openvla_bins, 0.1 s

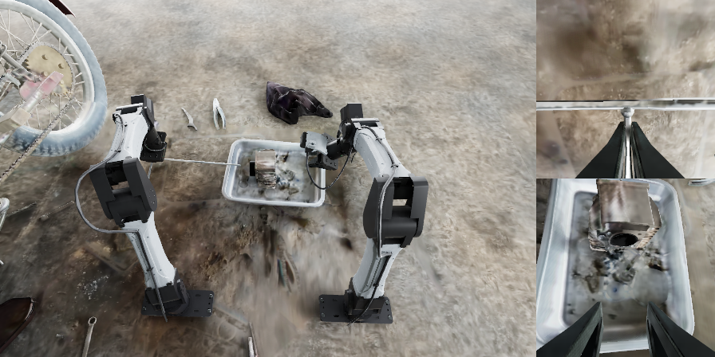R 135 -62 883, -60 23 76, 10 -93 36, 40. L -371 -71 940, -10 39 92, 3 -92 39, 7. Camera 884, -1 -51 -86

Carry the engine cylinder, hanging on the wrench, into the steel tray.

128 129 128 128 128 128 105 117 131 127 124 131 126 0
